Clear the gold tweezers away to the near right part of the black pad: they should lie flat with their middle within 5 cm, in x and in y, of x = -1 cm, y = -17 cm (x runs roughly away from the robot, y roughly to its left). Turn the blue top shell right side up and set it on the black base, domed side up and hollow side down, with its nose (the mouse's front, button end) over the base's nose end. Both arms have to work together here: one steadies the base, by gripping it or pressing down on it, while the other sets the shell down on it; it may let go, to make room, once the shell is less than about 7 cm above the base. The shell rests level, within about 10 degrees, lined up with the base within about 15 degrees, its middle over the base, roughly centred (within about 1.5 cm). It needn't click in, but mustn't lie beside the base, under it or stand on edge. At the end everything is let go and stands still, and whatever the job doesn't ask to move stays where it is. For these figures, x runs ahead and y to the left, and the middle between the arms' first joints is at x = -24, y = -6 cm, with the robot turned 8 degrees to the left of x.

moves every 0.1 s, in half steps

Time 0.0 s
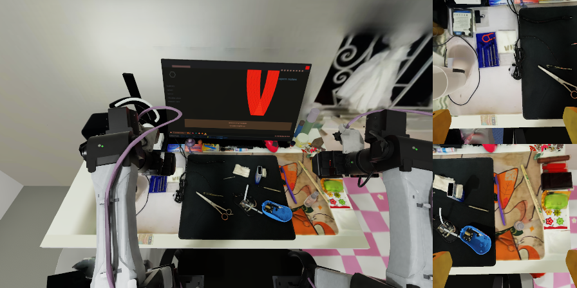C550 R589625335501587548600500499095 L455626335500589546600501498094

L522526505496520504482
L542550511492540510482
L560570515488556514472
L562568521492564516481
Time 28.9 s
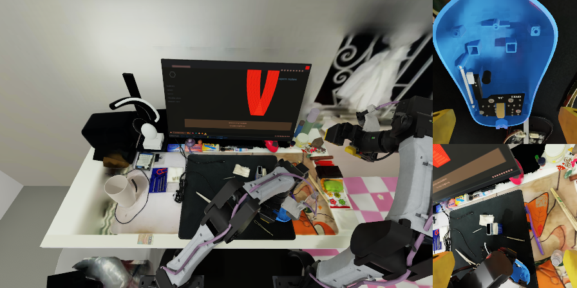C550 R597622354469575559588546488090 L555694330497600498448497415087

L502520510
L502520508
L502518506
L502518506502502498495
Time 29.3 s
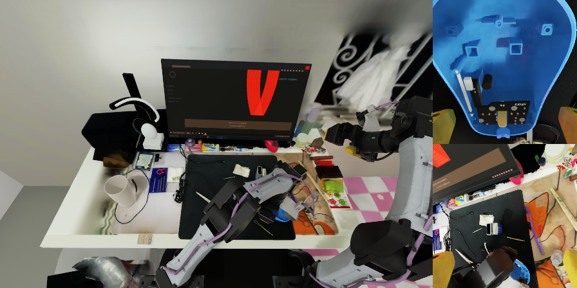C550 R597622354469575559588546488090 L555697331498600499448498414086

L502520504502502498495
L502516504502502498491
L502510504502502500491
L504504506502502498491
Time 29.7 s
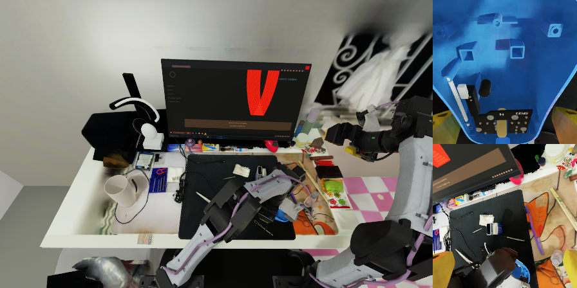C550 R597622354469575559588546488090 L555699331498600499449498414076

L504502504502502500491
L502502504502502500491
L502502502500502500491
L502502502500502500491
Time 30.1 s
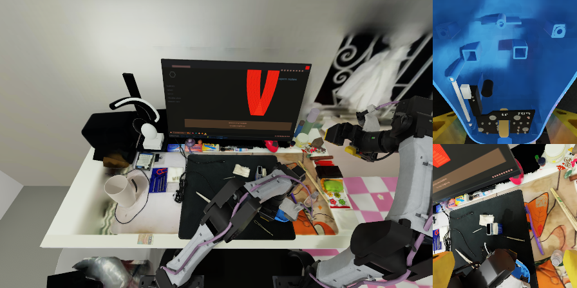C550 R597622354469575559588546488090 L555699331499600499448499414061

L502502502500502500491
L502502502500502500491
L502502502500502500491
L502502502500502500495
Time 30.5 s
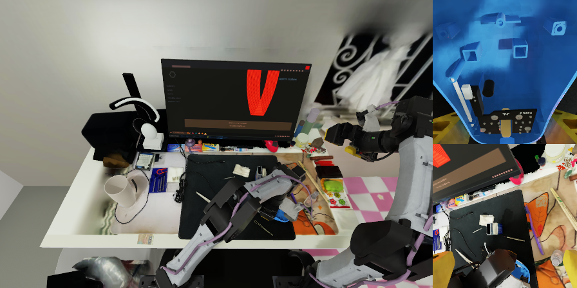C550 R597622354469575559588546488090 L555699331499600499448499415057

L502502502500500500495
L500502502500500500495
L500502500500500500506
hold
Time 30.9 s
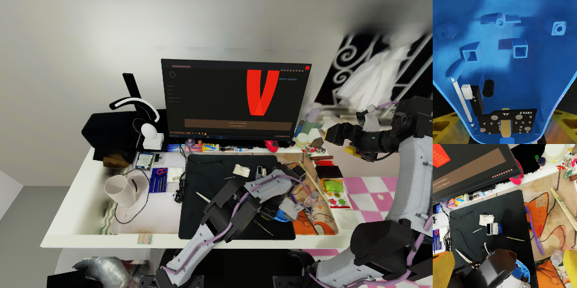C550 R597622354469575559588546488090 L555699331499600500447499415057

hold
L500482500502500498500
L500462500
L494440506508500490500
L488418512514500482500
L469404525523502467500
L461392539533502455500
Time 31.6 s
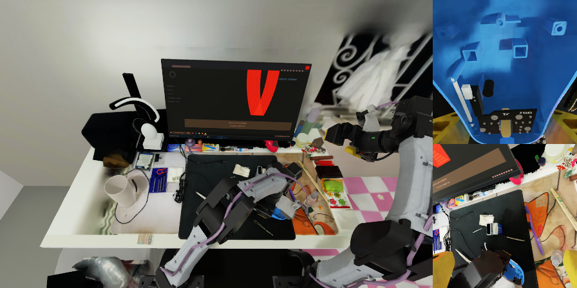C550 R597622354469575559588546488090 L552695332502600502448503415057

R456516501494498516500 L455394555541504445500
R412532502487494534500 L460402569545506437500
R374544503481492548500 L464410573548510433500
R360540503481492556500 L468410573550512431500
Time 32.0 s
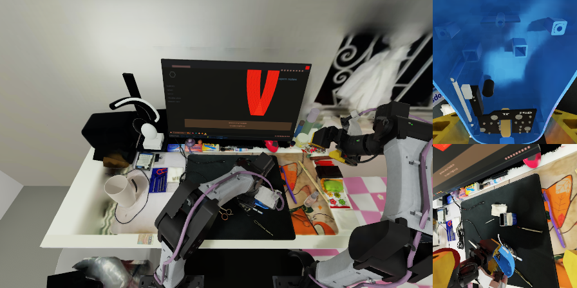C550 R584629354456574551581557487090 L536684341526595520454530417057

R360534505483496558500 L474404573552514429500
R362528507485498558500 L478396575554516429500
R360524509485498558500 L476390575556516429500
R362522513485498560500 L474386571558518429500
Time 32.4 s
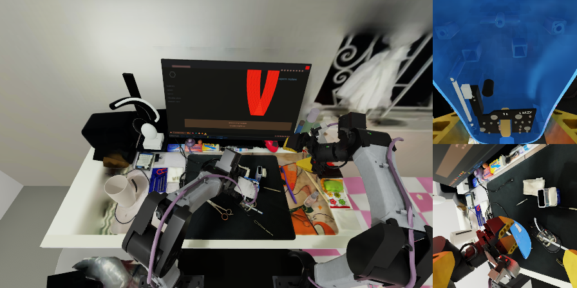C550 R562638353435565540564575481090 L525678351550578537467557425057

R362522515485498562500 L471384565560518429500
R364520517485498562500 L471380563562520429500
R368514519485498562500 L469376559564520430500
R372506523487498562500 L467368557566520430500
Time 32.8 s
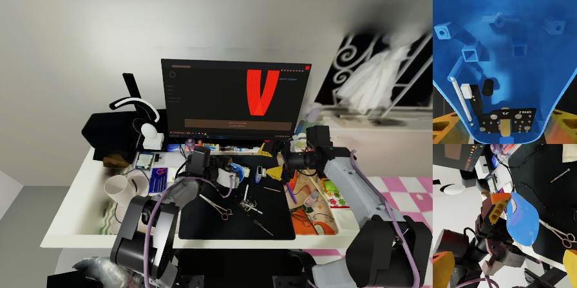C550 R543646353420551532544585472090 L515672361567555550484576437057

R391494527491498558500 L471374549563520437500
R407486530493498554500 L473388539557520443500
R435478532497498544500 L486408520545520455500
R457482529497498534500 L494418504537518465500
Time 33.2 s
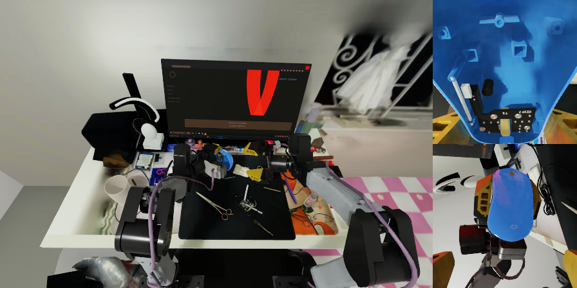C550 R527648355409531529520592466090 L507661372579522558506590457057

R476484521501498522500 L508430492527516475500
R484488512502498514500 L512446486520512484500
R488494504502498508500 L510462484512510490500
R490504500 L508474484508508492500
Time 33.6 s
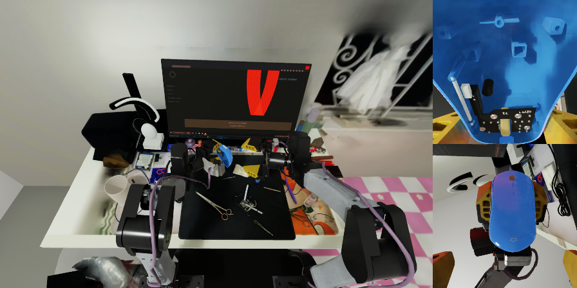C550 R525646358408524530513593467090 L508655373582512556511593464057

R492508498 L506480486506506494500
R492510498 L506482486506504494500
R494508500 L504484490504502496500
R496508500 L502486492
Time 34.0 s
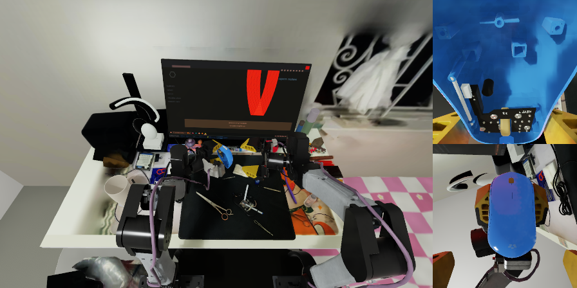C550 R524646358407523529513593466090 L508655371583510554512593465057

R498504500 L502486496
L502488496
L502488498
L502490498
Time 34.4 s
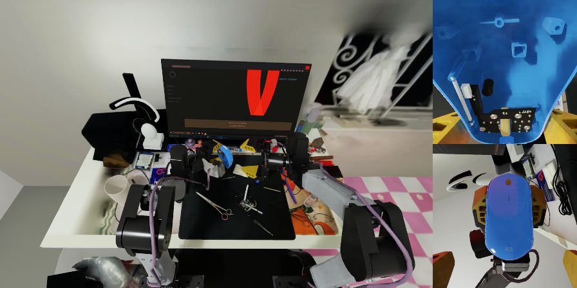C550 R524647358407523529512593466090 L508654371583509554513593466057

L500492498
hold
hold
hold
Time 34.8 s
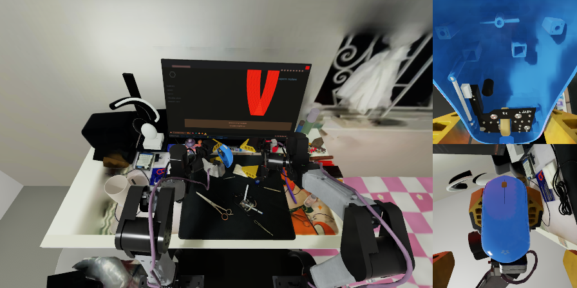C550 R524647358407523529512593466090 L508653371583508554513593466057

hold
L500504502
hold
hold
L498504502
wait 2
R478504505
R458504509498498498500
R458504511
R464500519
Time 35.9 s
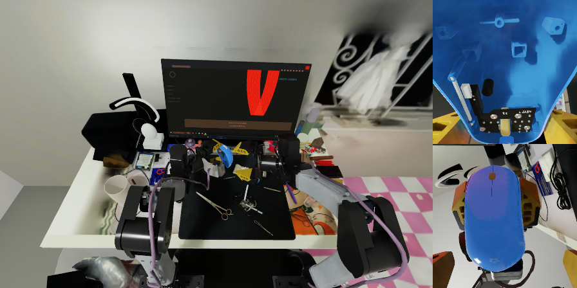C550 R518650356406525524515592463090 L508653371583508555513593466057

R475488529506506498500
R475482531508506500500
R479480531508506500500
R483480528508508500500
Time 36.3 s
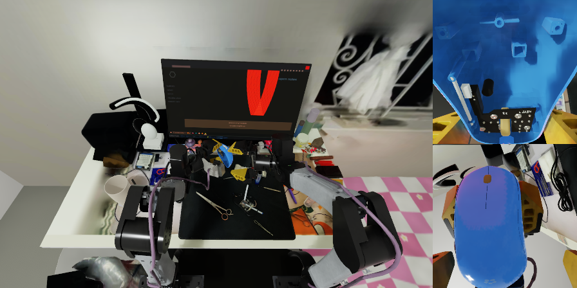C550 R514651357406525523515591462090 L508653371583508555513593466057

R485480526508508500500
R485480526508508500500
R487482526508506500500
R487482526508506500495
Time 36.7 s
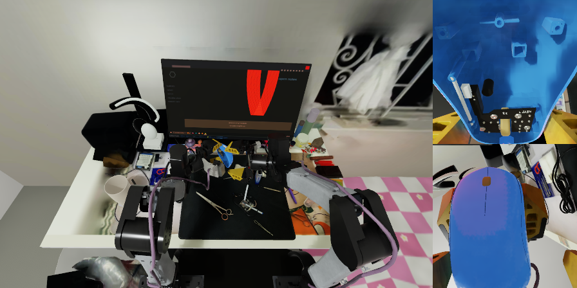C550 R511652358406526524516591462089 L508653371583508555513593466057

R489482526508506502495
R493480522508506502490
R496480520508506502490
R498482518506506500490
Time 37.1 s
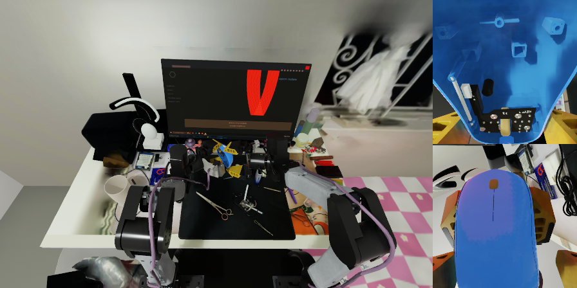C550 R510651359406525524515592464077 L508653371583509555512593466057

R498486516506506500490
R500488516504506500490
R500492514502504500490
R500494510502504498490
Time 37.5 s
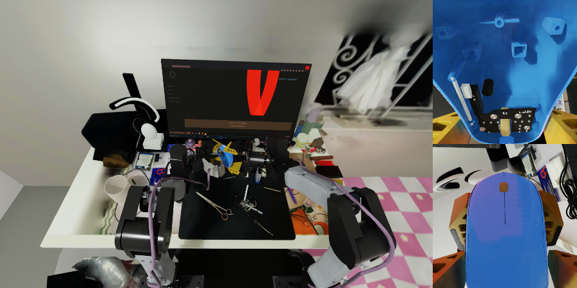C550 R510650360407524526514593465064 L508653371583509555512593466057

R500496506500502498490
R502498504500502500490
R502498502500502500495
R500498502502502500495
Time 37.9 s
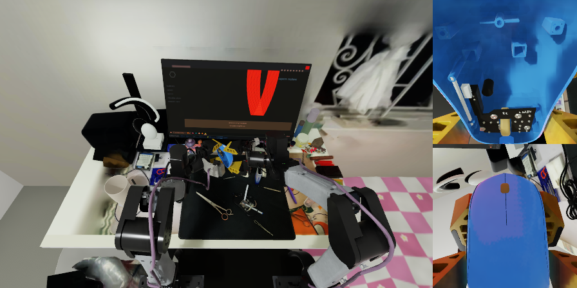C550 R510650361407525526515593465061 L508653371583509555513593466057

R500498502502502500495
R502498502502502500505
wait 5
L502498500500502500524
L502498500500502500524
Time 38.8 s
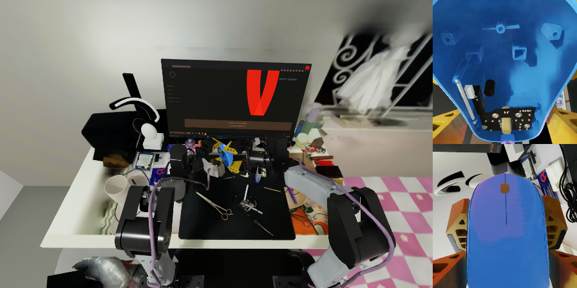C550 R510650361407525528515593465061 L508653371583508555513593466066

L500500500500502500515
R498496492
R498498492
R498498492
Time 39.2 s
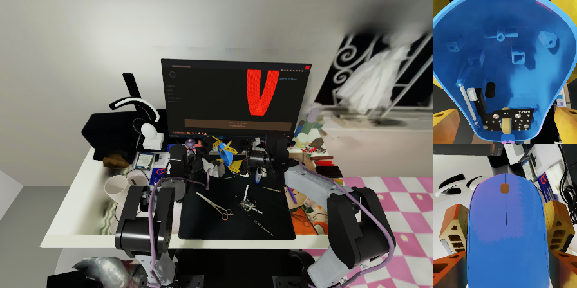C550 R510650362408525529514593465061 L508653371584508554512594467080

R500498492 L486502490496500502500
R498498492 L469502479492500502500
R498498492 L461510463480502504500
R500498494 L463514449472506509500
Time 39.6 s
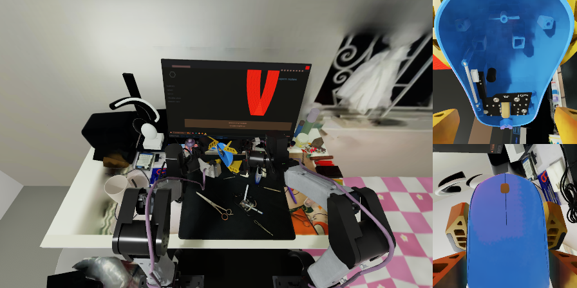C550 R510650362407525528514593465061 L504653370583511554512592463080

L487532436458512511500
L506556430444516515500
R530504497514492486500 L524576429430518518500
R560510497529484471500 L534580427426518520500
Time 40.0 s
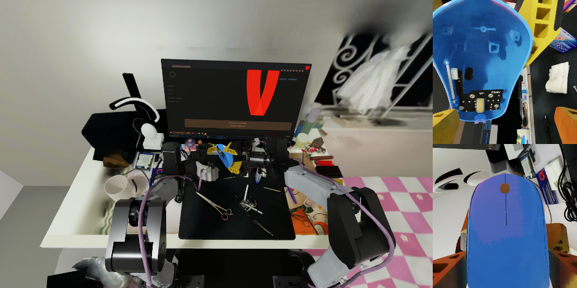C550 R511651361407527526518593468061 L504658363585528544504581442080

R582512496541476459500 L542582419422518520495
R594508496549474453500 L542590415418518522495
R588516478549468449500 L536598419417516524491
R581534458545466447500 L534602419415516526491
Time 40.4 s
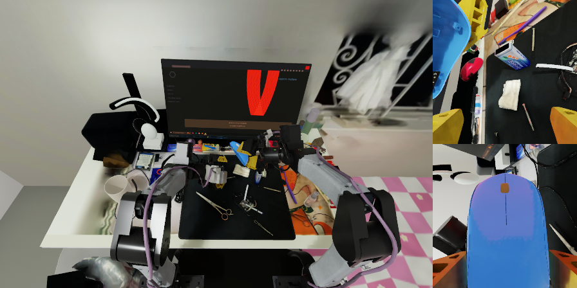C550 R525651363412540526539592493061 L512668354585547522490556418071

R575546444543464445500 L530602421415516526491
R571550438545466445500 L528594423417516526491
R566548434547468445500 L522586433425514524491
R566548430549468445500 L517578440430514522491
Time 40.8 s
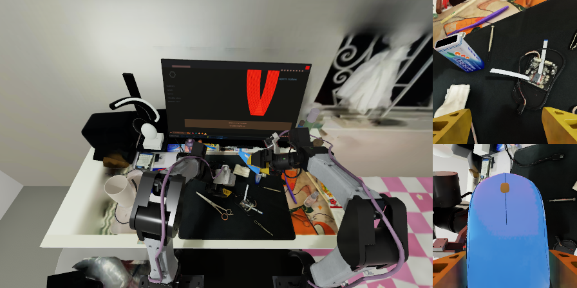C550 R536657355420554524559578521061 L518682348580559496479522405058

R560558425547470443500 L509558450444510517491
R556564427545470443500 L503540456456508515491
R544564425545470441500 L497520460470506511491
R536562427547472443500 L495508466480506506491
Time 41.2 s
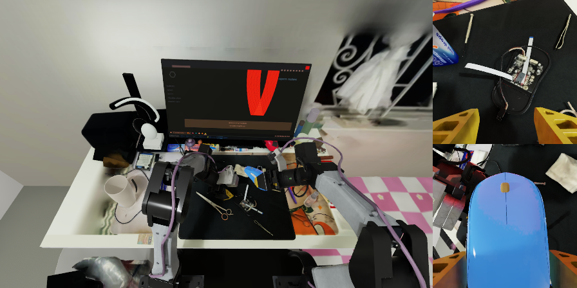C550 R543665343431567528571553547061 L519688345577562484476504403044

R528560429549472443500 L495504470486504504491
R520558434549472443500 L495504472488504504491
R515552446547476447500 L495504474490504504491
R517548454543480451500 L495504474490504504491
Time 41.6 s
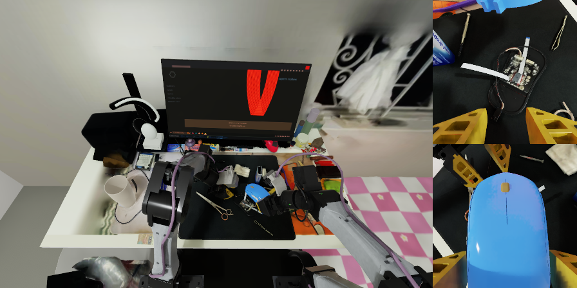C550 R544673330444575536571521567061 L519688344576562482475502403031

R517536474533486461500 L495504478490504502491
R518524488523492469500 L498504484492502502491
R514514502514498480500 L498502490496500500491
R510510504508500486500 L500502496498500500491
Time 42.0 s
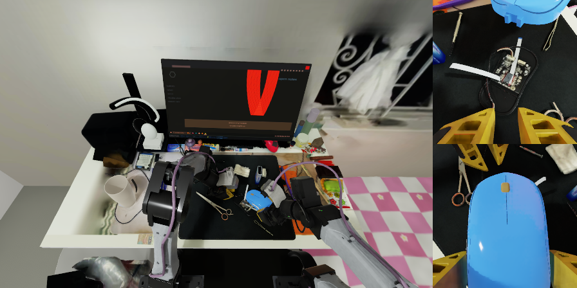C550 R545676327451576543569504572061 L519688342575562479474499403017

R508508502502500490500 L500502498500500500491
R508508500500500492500 L500502498500500500493
R506508498498502494500 L500502498500500500494
R506508498 L500502498500500500495
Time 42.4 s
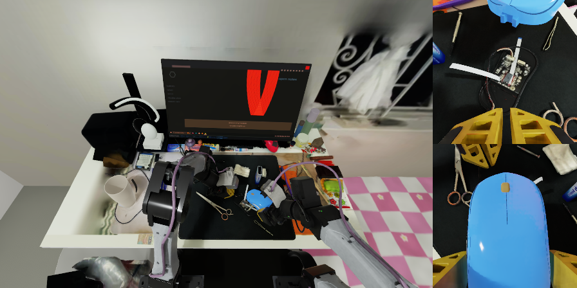C550 R546676327452576544569501572061 L519688342575562479474499403006

R504506498 L500502498500500500495
R502506498
R502504496
R500504496
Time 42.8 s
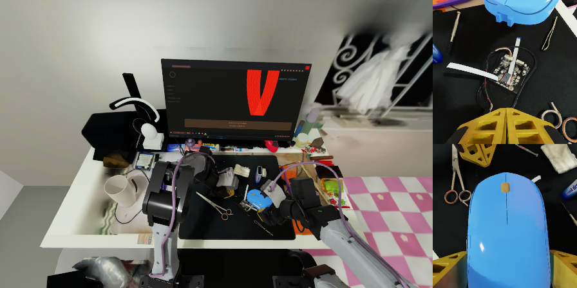C550 R546676327454577544569500572061 L519688342575562478474498403000

R500504496
R500504496
hold
hold
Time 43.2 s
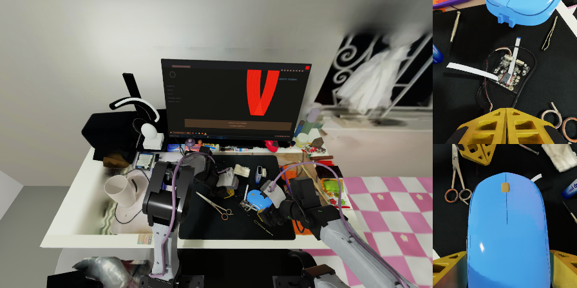C550 R546677327454577544569500572061 L519688342575562478474498403000

hold
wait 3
L514518498500504500500
L528538493500506500500
L528550491498506500500
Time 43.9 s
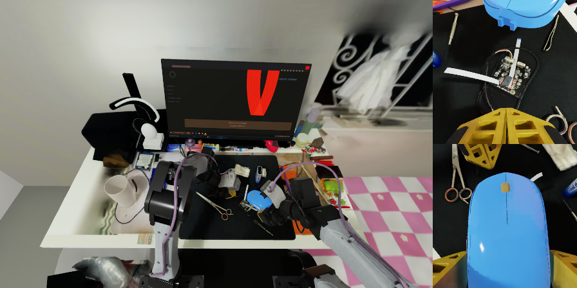C550 R546677327454578543569500572061 L521691341575562477471500404000

L522554493
L508540502
L504528508
R498510504 L500524506
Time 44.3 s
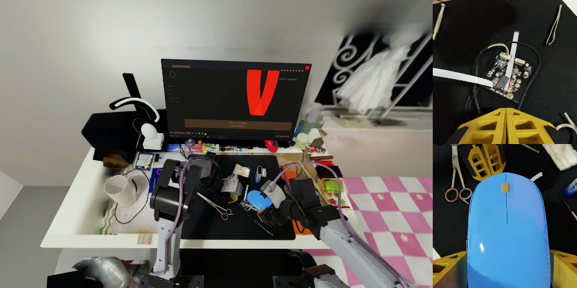C550 R546677327454578543569501572061 L523696340574562476470499405000

R494522506 L498526504
R490536512500502500500 L496528500
R486540516 L496528500
R490524520508504502500 L496520500
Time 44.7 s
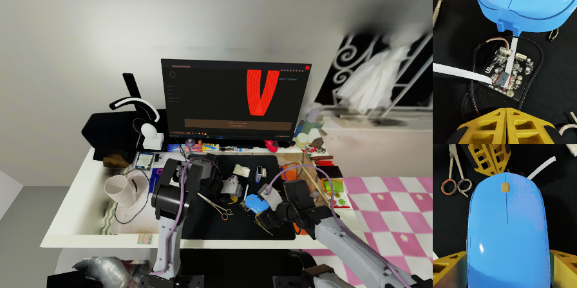C550 R545683326455580539569504572061 L523699340575562476470500405000

R493516524510504502500 L496518502
R493510528512504502500 L494518500
R491512526510504502500 L494518500
R493512522510504500500 L494518500
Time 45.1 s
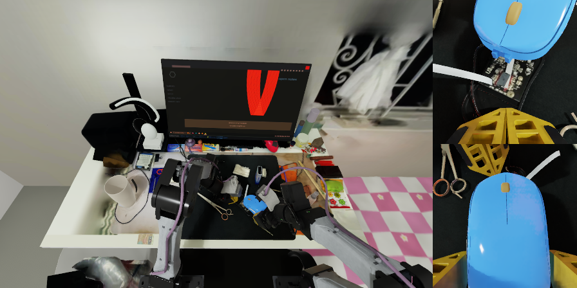C550 R544688327455579541570504571062 L523699340575561476470500405000

R496504520510502500500 L494518500
R496502520510502500500 L494516500
R496504518508502500500 L494516498
R496510516508502500500 L494516498498498506500
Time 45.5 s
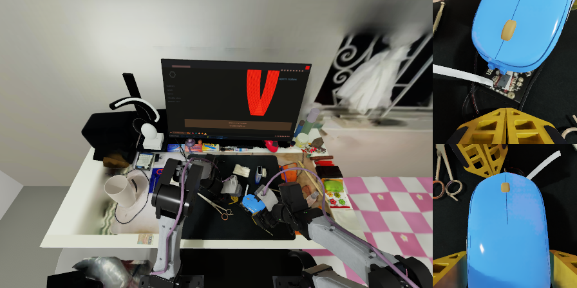C550 R543690328455579542571503571062 L524699340577559476470500405000

R496512514506502500500 L494516498500500506500
R496504514506502500500 L492516498500500508500
R498496516508500500500 L492516498500500508500
R498492514508500500500 L492516498500500508500
